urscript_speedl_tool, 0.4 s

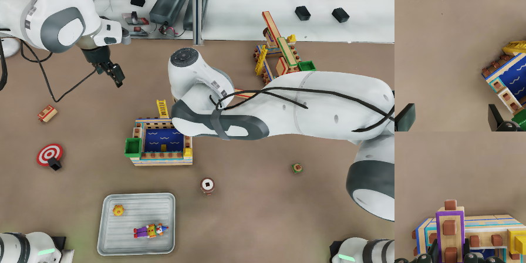R -25 782 423, 2 100 0, 0 0 -100, 32. L -293 661 536, 1 100 -1, 80 -1 -60, 88. Camera 904, 0 89 45, 100 -1 0

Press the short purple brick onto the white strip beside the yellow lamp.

speedl(in_tool([0.005, 0.009, 0.007, 0.00, 0.00, 0.00]), a=5) # right
rq_move(255) # right
speedl(in_tool([0.000, 0.000, 0.000, 0.00, 0.00, 0.00]), a=5) # left
rq_move(0) # left
